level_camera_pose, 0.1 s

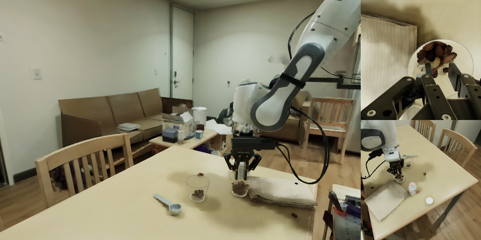R 227 400 742, 0 100 1, -100 0 4, 28. Camera 471, 0 24 97, 100 0 0
R557600436500600501400500504028

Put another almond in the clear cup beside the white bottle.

R557600436500600500400500503028
